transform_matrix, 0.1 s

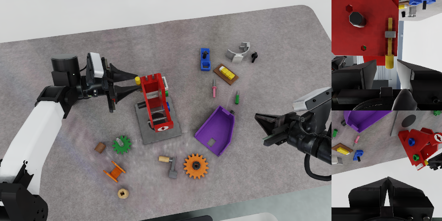R 308 -252 262, 70 42 -58, -25 91 34, 0. L 488 36 207, 8 -97 -21, 100 8 -1, 33. Camera 162 1 748, 38 -6 -92, -16 -99 0
right matrix: -0.669 -0.254 0.699 0.308 0.090 0.905 0.416 -0.252 -0.738 0.341 -0.583 0.262; gripper: 0.000
left matrix: -0.030 0.997 0.078 0.488 0.211 0.082 -0.974 0.036 -0.977 -0.013 -0.213 0.207; gripper: 0.033

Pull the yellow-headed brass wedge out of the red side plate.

right matrix: -0.669 -0.255 0.698 0.308 0.090 0.905 0.417 -0.252 -0.738 0.342 -0.582 0.263
left matrix: -0.027 0.995 0.091 0.490 0.217 0.095 -0.971 0.037 -0.976 -0.006 -0.219 0.206; gripper: 0.034
